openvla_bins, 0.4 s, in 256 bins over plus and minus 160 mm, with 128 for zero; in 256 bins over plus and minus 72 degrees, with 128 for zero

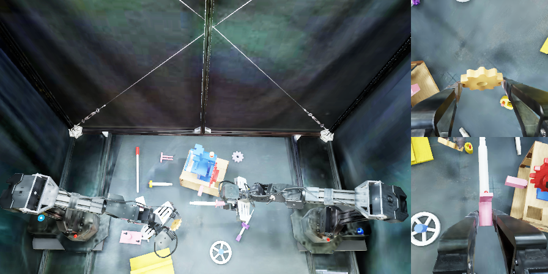R 60 246 1074, -73 31 61, 1 -89 46, 15. L -119 326 1102, 52 40 76, -67 73 8, 51. Camera 1231, 3 -45 -89

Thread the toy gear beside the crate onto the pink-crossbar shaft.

128 128 128 128 128 128 0 137 109 104 97 140 82 173
